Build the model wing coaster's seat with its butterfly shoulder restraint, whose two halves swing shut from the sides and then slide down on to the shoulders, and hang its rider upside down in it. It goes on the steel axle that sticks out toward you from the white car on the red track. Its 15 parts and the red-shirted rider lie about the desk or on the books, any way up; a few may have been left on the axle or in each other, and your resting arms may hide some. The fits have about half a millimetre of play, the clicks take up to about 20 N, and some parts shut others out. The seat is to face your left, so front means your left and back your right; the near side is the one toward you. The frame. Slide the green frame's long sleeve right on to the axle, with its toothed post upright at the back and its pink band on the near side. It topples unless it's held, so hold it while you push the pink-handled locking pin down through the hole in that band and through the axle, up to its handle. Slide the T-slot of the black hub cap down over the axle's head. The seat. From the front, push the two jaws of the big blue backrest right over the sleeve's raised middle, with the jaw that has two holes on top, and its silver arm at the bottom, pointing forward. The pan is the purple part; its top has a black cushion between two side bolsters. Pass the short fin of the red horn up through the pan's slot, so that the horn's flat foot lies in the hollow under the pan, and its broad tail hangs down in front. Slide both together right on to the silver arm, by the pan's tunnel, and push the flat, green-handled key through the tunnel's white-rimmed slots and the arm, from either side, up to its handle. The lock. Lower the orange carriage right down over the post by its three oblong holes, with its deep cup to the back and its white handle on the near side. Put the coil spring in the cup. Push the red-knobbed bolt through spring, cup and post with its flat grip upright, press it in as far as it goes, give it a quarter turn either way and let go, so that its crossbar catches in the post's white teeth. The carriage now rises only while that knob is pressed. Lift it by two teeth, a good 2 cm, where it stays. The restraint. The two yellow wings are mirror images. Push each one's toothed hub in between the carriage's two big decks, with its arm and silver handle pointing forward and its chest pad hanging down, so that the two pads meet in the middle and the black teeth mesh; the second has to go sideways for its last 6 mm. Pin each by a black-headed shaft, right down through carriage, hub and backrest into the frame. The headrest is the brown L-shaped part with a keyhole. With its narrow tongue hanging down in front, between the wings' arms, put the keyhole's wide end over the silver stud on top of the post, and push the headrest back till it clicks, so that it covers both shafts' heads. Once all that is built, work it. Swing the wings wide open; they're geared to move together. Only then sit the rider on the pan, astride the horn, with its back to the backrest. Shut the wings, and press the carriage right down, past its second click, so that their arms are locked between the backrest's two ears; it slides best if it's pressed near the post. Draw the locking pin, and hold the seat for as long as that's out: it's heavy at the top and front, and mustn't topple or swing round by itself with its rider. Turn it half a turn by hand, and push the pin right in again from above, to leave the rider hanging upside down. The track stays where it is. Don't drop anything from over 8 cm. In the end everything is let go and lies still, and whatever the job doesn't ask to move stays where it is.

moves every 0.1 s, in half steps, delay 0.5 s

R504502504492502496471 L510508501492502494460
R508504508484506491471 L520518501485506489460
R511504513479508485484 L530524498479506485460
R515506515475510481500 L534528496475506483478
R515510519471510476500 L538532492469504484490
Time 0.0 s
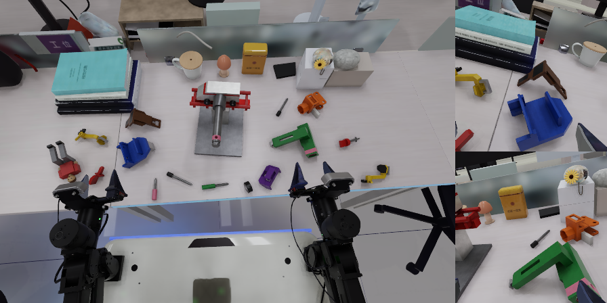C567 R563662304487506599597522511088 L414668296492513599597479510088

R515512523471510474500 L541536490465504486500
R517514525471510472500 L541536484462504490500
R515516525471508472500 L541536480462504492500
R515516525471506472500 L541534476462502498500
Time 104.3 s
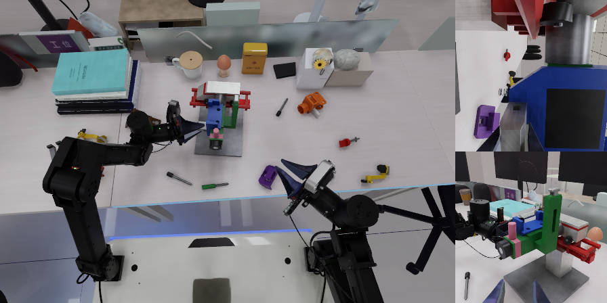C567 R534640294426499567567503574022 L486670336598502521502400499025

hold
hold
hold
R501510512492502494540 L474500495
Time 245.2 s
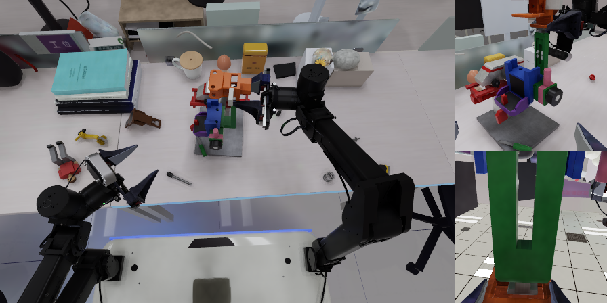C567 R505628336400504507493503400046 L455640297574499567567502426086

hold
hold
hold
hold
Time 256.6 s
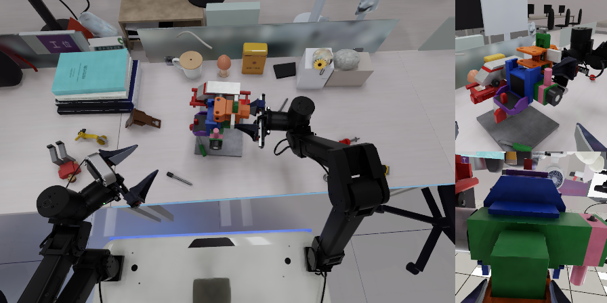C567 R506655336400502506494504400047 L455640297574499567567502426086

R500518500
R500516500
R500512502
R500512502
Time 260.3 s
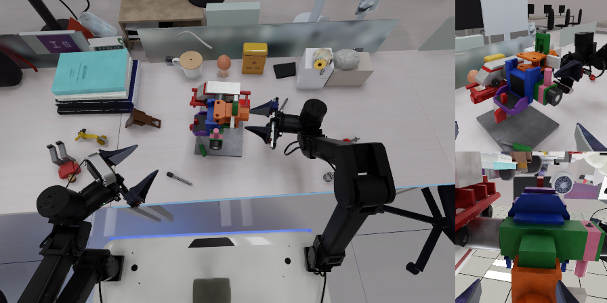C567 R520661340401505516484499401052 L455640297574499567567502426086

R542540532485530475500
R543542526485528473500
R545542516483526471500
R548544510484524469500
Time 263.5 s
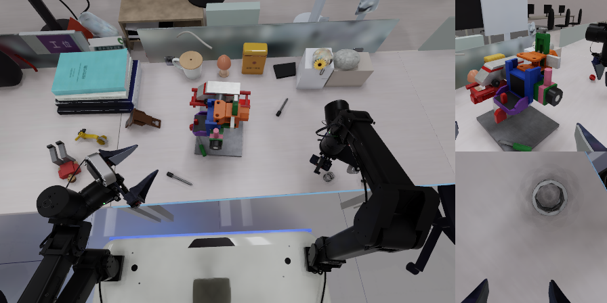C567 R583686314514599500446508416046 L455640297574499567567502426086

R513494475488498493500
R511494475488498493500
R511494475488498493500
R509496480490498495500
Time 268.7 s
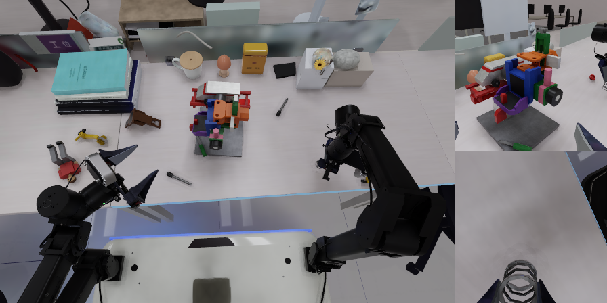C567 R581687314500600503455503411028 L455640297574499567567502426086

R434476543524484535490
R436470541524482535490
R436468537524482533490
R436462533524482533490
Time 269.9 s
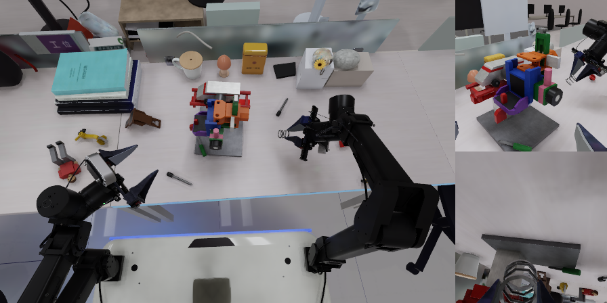C567 R548675336438571533475522406028 L455640297574499567567502426086

R452440498526472533490
R456440492526472531490
R459438488526472531490
R465442484523474529490
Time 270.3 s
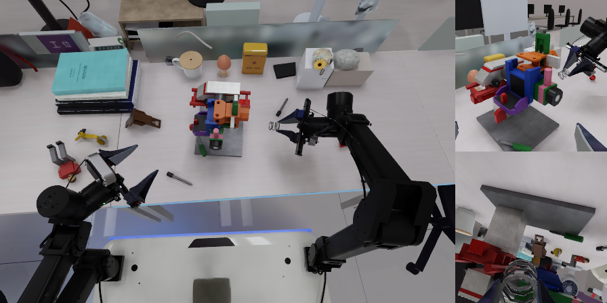C567 R541668338424556533481529406028 L455640297574499567567502426086

R467446482521474527490
R473462485515480519490
R477472489511488513490
R480478493509492511490
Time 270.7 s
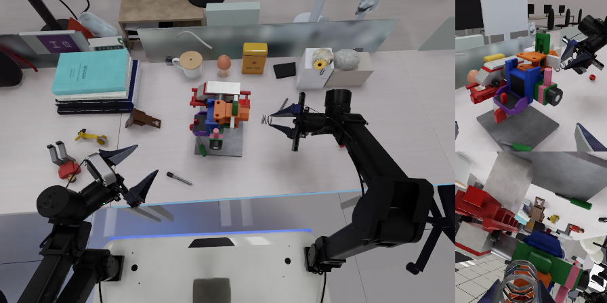C567 R534659337411537528488540409028 L455640297574499567567502426086

R480478493505492510490
R480474491505490510490
R483476489506492508490
R488480491506494506490
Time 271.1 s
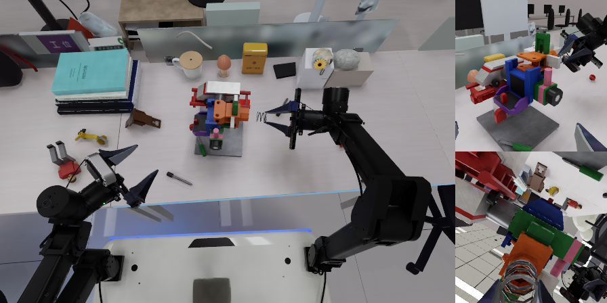C567 R529654336406526521493547412028 L455640297574499567567502426086

R492482492504494506490
R494482492504494504490
R494484492504494504490
R494484492504494504490
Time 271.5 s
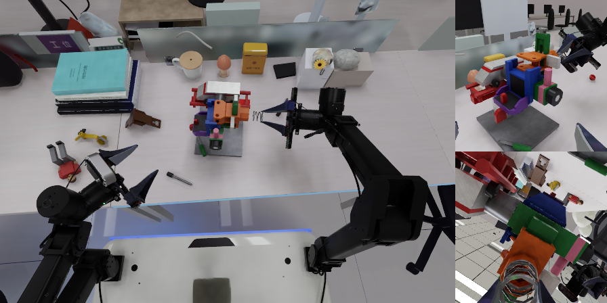C567 R526652336405522520493548413028 L455640297574499567567502426086

R494484494504494504490
R496486496504496504490
R498492496
R500496498
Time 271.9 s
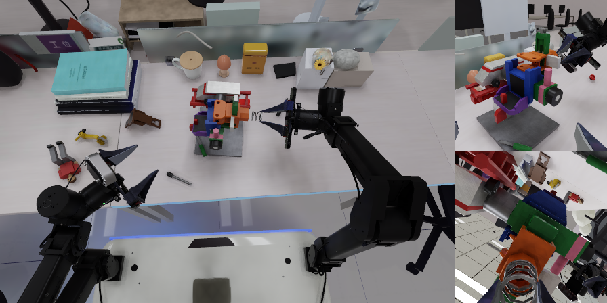C567 R526652335404522520493549413028 L455640297574499567567502426086

hold
hold
hold
hold
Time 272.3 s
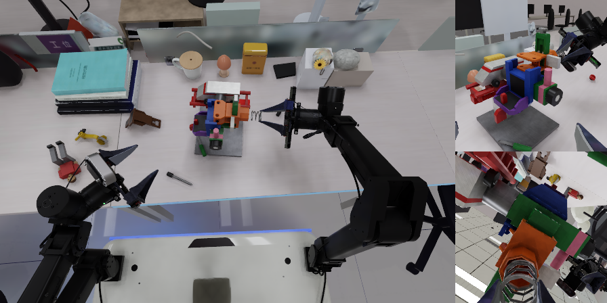C567 R526650335404520518494550414028 L455640297574499567567502426086

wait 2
R500496502500502500490
R500494502500504500490
R500496502
hold
R496502504
R492502504
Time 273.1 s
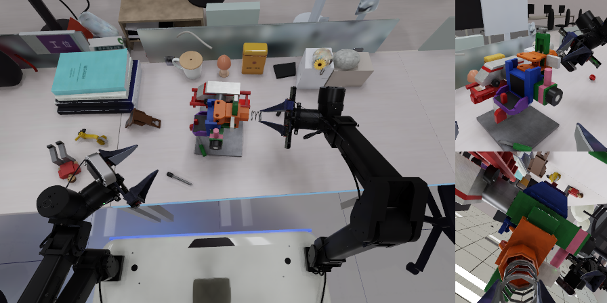C567 R525650335404519518494550413028 L455640297574499567567502426086

R490502505
R490502505
R492502506
R492502506
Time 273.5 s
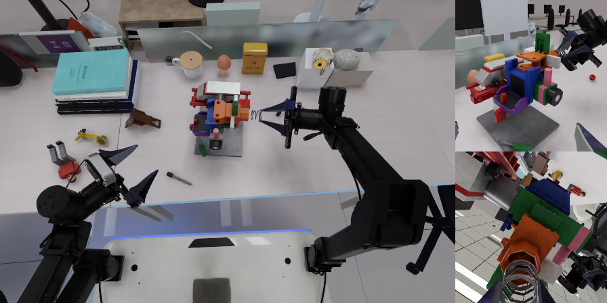C567 R525649334404519518493550413028 L455640297574499567567502426086

R490502505
R488502505
R488502503
R488502503
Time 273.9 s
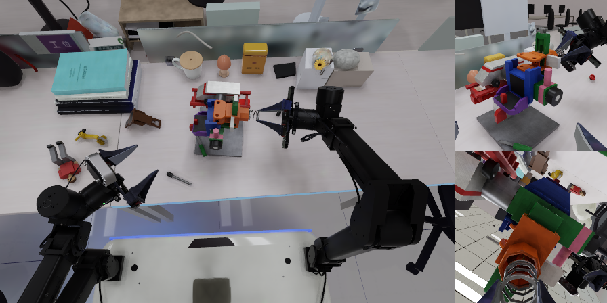C567 R523649334403519518493550413028 L455640297574499567567502426086

R490502503
R488502501
R486502503
R484502503
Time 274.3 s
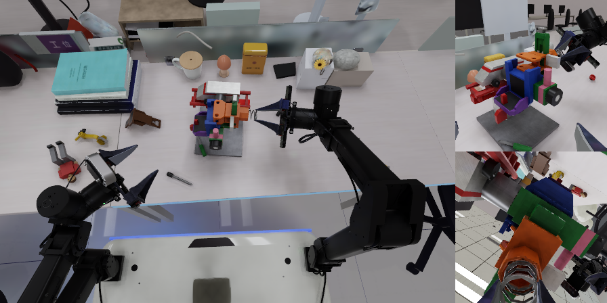C567 R521649335404519519493550414028 L455640297574499567567502426086

R490502501
R496502502
hold
hold
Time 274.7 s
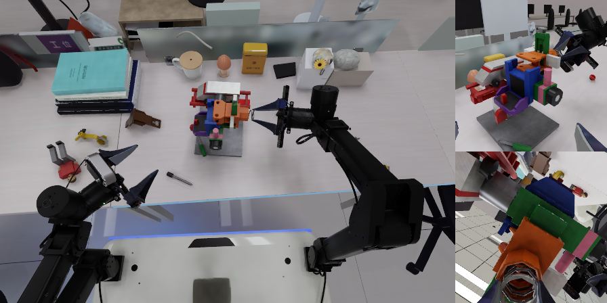C567 R519649335404519519493550414028 L455640297574499567567502426086

hold
hold
hold
hold
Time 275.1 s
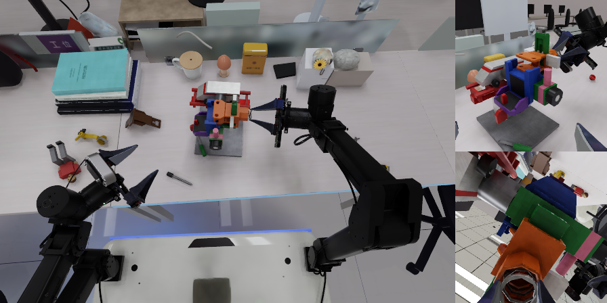C567 R518649335404519519493550414028 L455640297574499567567502426086

hold
hold
R500502502500502500516
R500502500500502500516
R500500502500500500513
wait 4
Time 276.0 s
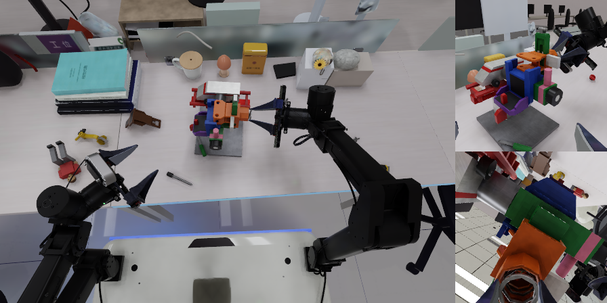C567 R518650335404520520492549413041 L455640297574499567567502426086

hold
hold
hold
hold
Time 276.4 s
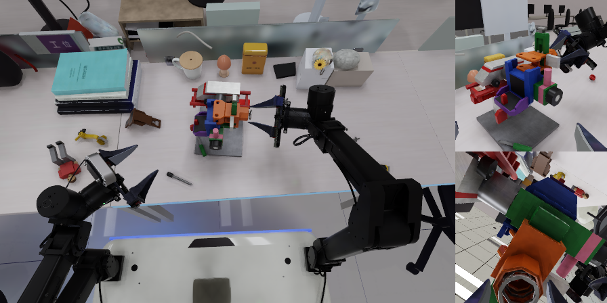C567 R518649335404520519493550414043 L455640297574499567567502426086

R528496493
R555492489
R569506492501506490500
R564520497503510482500
R546544506505516472500
R531562518508520464500
R529568524508522462500
R531566524508522462500
R535562524510522460500
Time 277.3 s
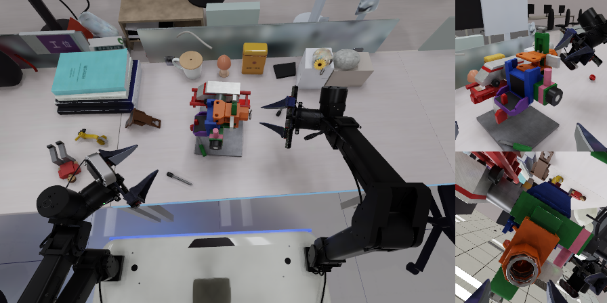C567 R529650335405524522492550414043 L455640297574499567567502426086

R539558524510522460500
R543556520508522460500
R547554518508522458500
R551550517508522458500
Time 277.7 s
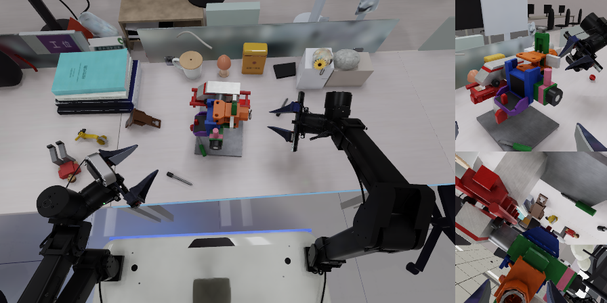C567 R536664339419545537493555417043 L455640297574499567567502426086

R553548515508522458500
R557542513508520458500
R560540511508520458500
R562534507506520458500
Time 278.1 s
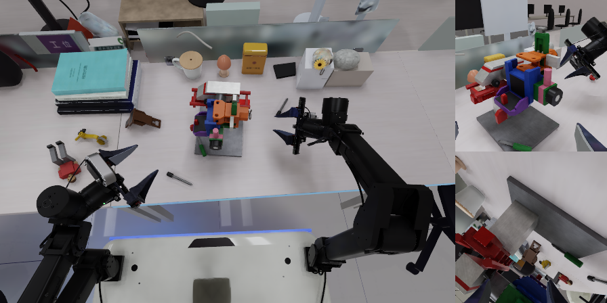C567 R543673341435560546497559419043 L455640297574499567567502426086

R564532503506520458500
R566528501506520458500
R568524500504522458500
R568518496504522458500
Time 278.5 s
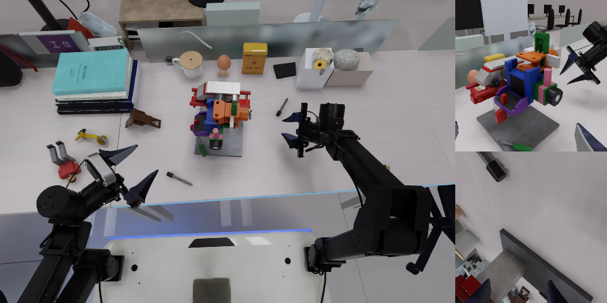C567 R553682343458572555503562422043 L455640297574499567567502426086

R571516492504520458500
R571512488504520458500
R571508486502522456500
R571502484502522456500
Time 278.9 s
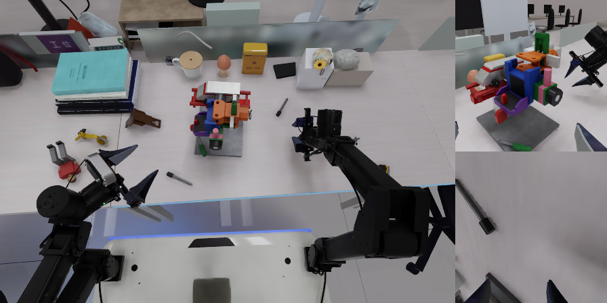C567 R564689343483578560510561422043 L455640297574499567567502426086

R571500480502522456500
R571494476500522456500
R567490473500522458500
R547490482501516472500
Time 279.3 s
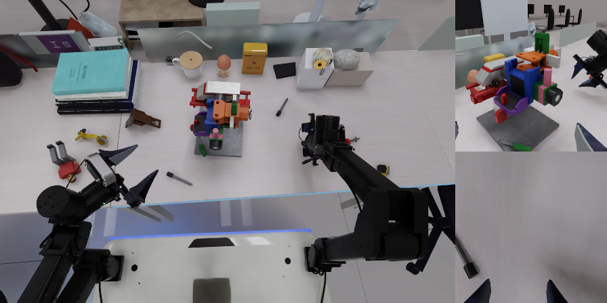C567 R577692340513579560517558420043 L455640297574499567567502426086

R541490482501514474500
R539488480501514474500
R539488478499514474500
R531488484501512480500
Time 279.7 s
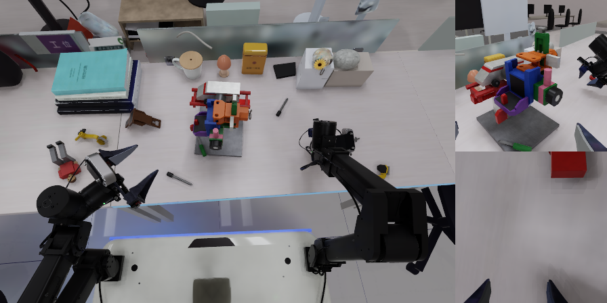C567 R588693336536574557521553418043 L455640297574499567567502426086

R527488485501510482500
R525488485501510484500
R523488485501510484500
R521490485501508484500
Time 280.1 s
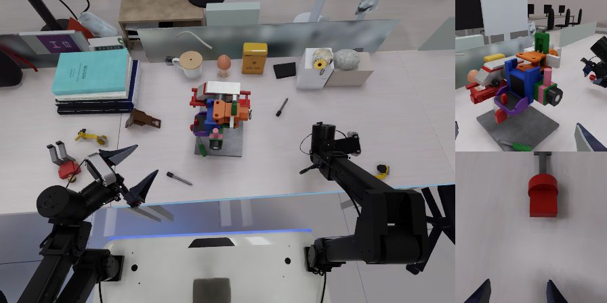C567 R593692333549569554523550416043 L455640297574499567567502426086

R521490485501508484500
R523488485501510486500
R519490489501508488500
R512492493500506492500
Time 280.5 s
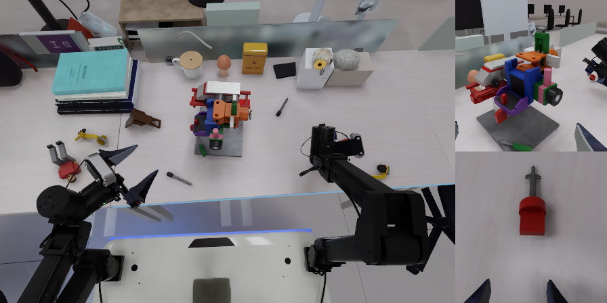C567 R597691331556565552523548415043 L455640297574499567567502426086

R510494495500506494500
R508494494500504494500
R508494492500504494500
R508494494500504494500
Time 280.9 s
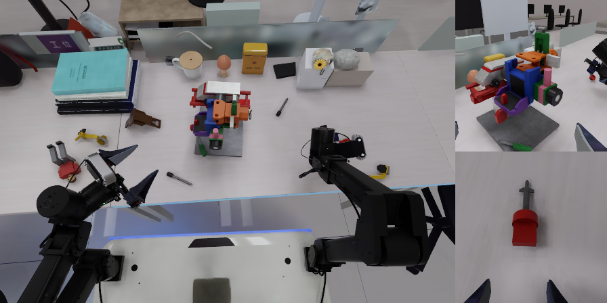C567 R599690330560562550524546414043 L455640297574499567567502426086

R506496494
R504498498
hold
hold
hold
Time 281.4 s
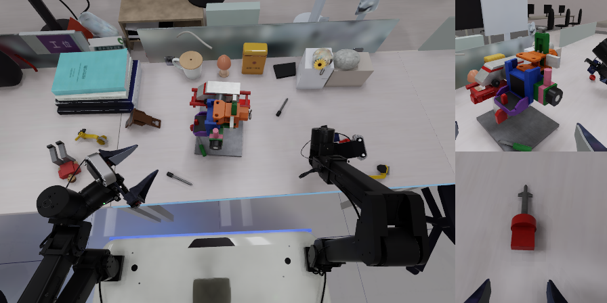C567 R600690329562561549524545414043 L455640297574499567567502426086

hold
R515514511502502500495
R529526522502502500495
R523522519
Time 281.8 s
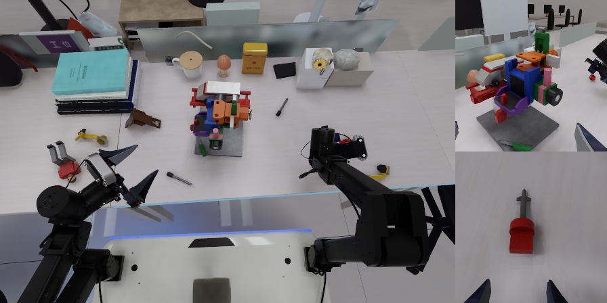C567 R600689329563560549524545414043 L455640297574499567567502426086

R517518521
R515516525
R513518523
R511514519
R505510514
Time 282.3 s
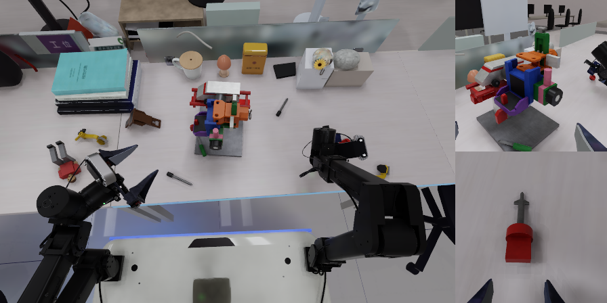C567 R604693331564560548523545414039 L455640297574499567567502426086

R503508512
R507510512
R507512512
R507510514
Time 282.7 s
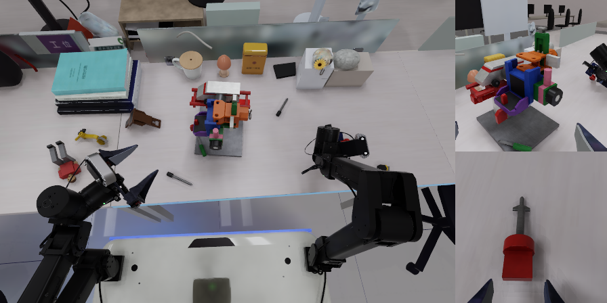C567 R607695334564559549523545414039 L455640297574499567567502426086

R505508514
R501506510502496502462
R498504506502496502462
R498504504502498502477
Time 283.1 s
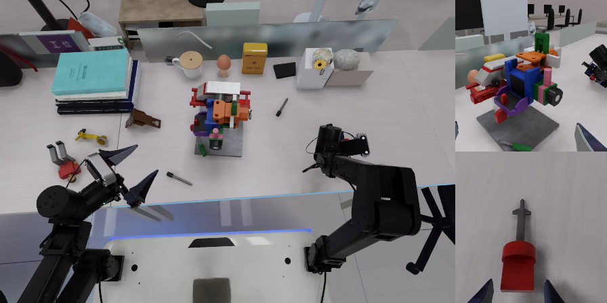C567 R608697335564559549523545414039 L455640297574499567567502426086

R498504504500498502477
R498504502500498502477
R498504502
R498504502
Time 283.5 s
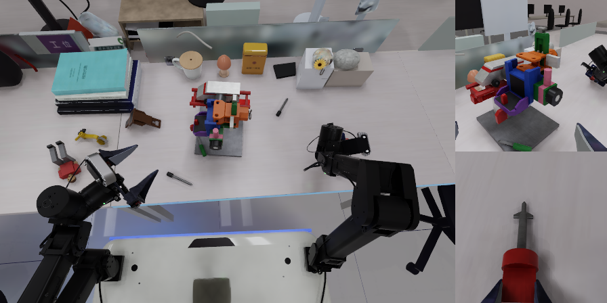C567 R609698336564559550524546415024 L455640297574499567567502426086

R498504502
R498504502
R498504500
R496504500
R496504500
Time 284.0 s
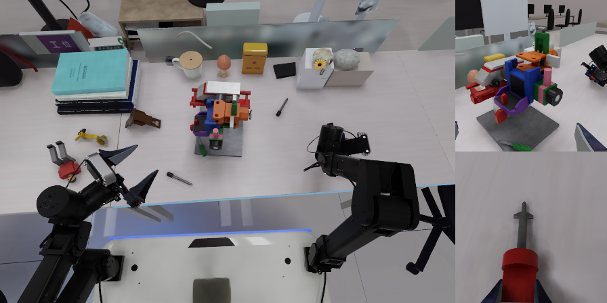C567 R609698337564559550524546415024 L455640297574499567567502426086

R498504500
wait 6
R498472500
R500444498502502500490
R498430506500492496490
R497424516500486492490
R487446525498474492490
R483468527497466490490
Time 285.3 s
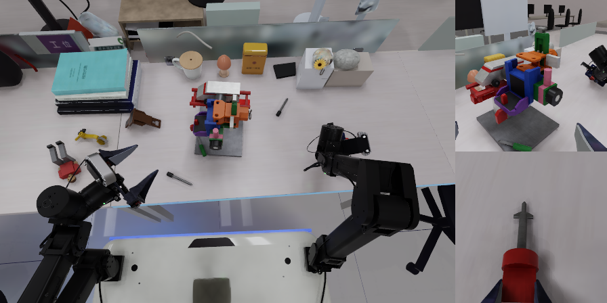C567 R609696337562561550525546414024 L455640297574499567567502426086

R480478531499462486490
R482474533503462484490
R480468533505462482490
R480466533507464482490
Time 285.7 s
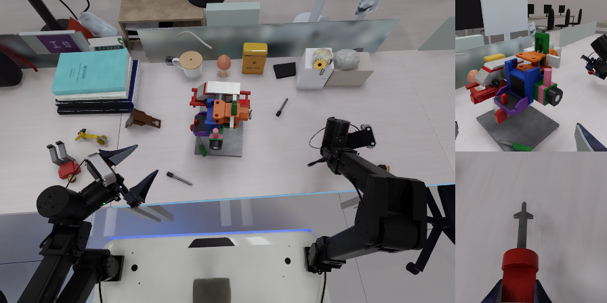C567 R606688339556562556534544417024 L455640297574499567567502426086

R480464533509464480490
R480462531509464480490
R480460529511464479490
R479460527511464477490
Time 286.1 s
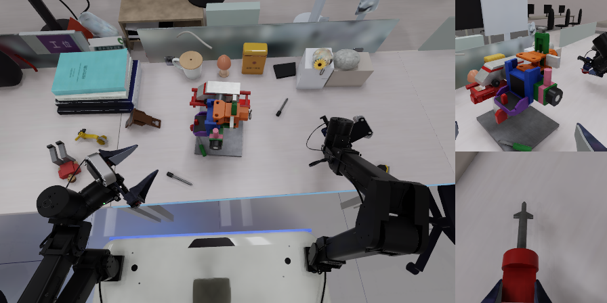C567 R600688344541563566557539428024 L455640297574499567567502426086

R479458525513464477490
R479456525515466477490
R481454523517466475490
R479454523517466475490
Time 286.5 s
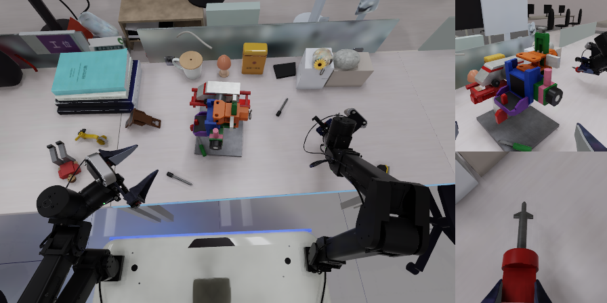C567 R594686348527559576577534446024 L455640297574499567567502426086

R479454521519468473490
R477452519521468473490
R479450517521468473490
R479450515523470473490
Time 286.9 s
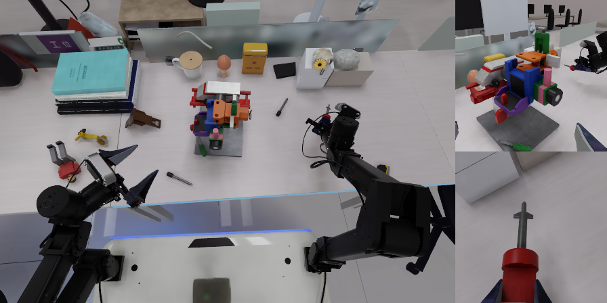C567 R588683352513554583591526469024 L455640297574499567567502426086

R479450513524470471490
R477450511526470471490
R478450509526472471490
R478450509528472471490
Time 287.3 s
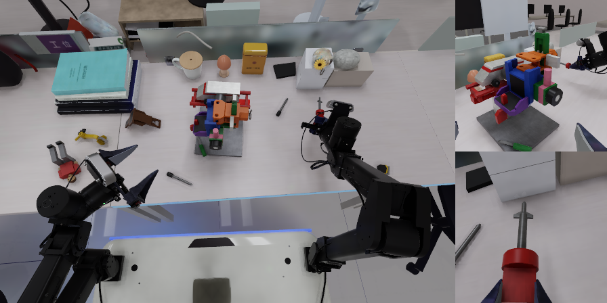C567 R582679354499547588599516493024 L455640297574499567567502426086

R478450507528472471490
R478450503530474471490
R480452501530474471490
R480452501530474471490
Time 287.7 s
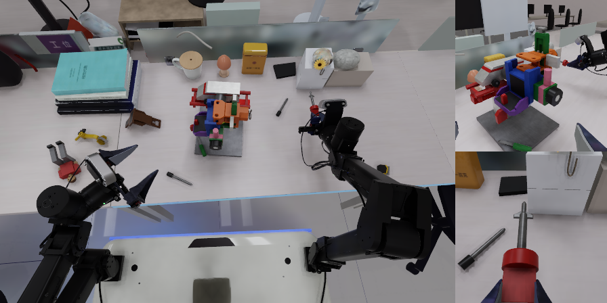C567 R576674355484539591598499518024 L455640297574499567567502426086

R480452499532476470490
R478452497532476470490
R478452495534478472490
R480452493534478472490
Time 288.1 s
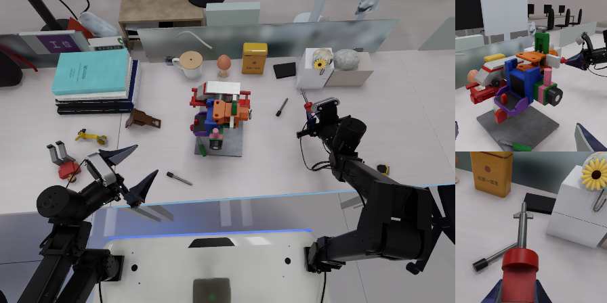C567 R571671354472532591593484534024 L455640297574499567567502426086

R480454493534478472490
R480454491535478472490
R481458489535480472490
R481458487535480472490
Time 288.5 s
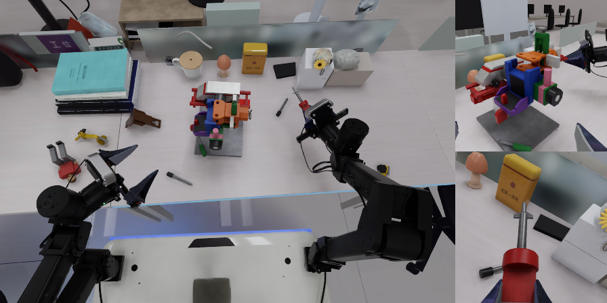C567 R566666353460524589581464546024 L455640297574499567567502426086

R483460487535480472490
R483460485537480474490
R483462483537482474490
R483464483537482474490
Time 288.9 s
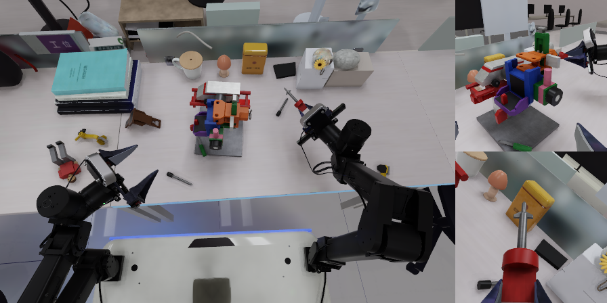C567 R561662351449517584566444551024 L455640297574499567567502426086

R483466481537484474490
R483466481539484474490
R485466479539484474490
R485468479539484476490
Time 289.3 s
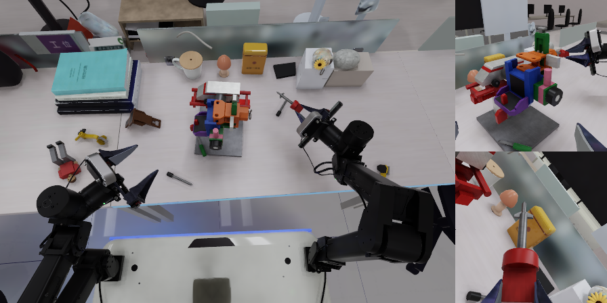C567 R557658347438510578548426548024 L455640297574499567567502426086

R487470477539484476490
R485472477539484476490
R487474475539486476490
R487476475541486478490
